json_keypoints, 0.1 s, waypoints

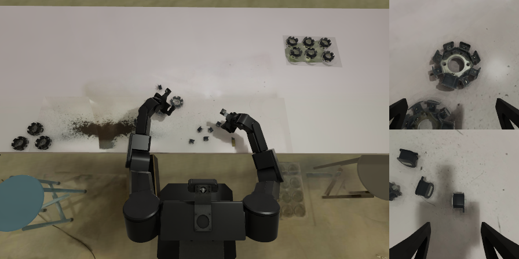R 487 -156 88, 26 44 -86, 85 -53 -1, 57. L 617 187 80, 45 -39 -80, -65 -76 0, 99. Camera 56 29 1194, 33 0 -94, 0 -100 1
{"right": {"points": [455.4, -208.3, 191.1, 454.3, -135.7, 88.2, 519.3, -176.3, 87.4]}, "left": {"points": [563.1, 233.0, 176.7, 578.9, 141.4, 80.4, 655.7, 232.0, 80.0]}}

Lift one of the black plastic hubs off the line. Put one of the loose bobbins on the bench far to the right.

{"right": {"points": [464.1, -207.3, 185.8, 461.8, -135.7, 82.0, 527.8, -176.2, 81.6]}, "left": {"points": [572.6, 222.8, 171.6, 586.4, 131.9, 74.3, 664.3, 221.5, 74.1]}}
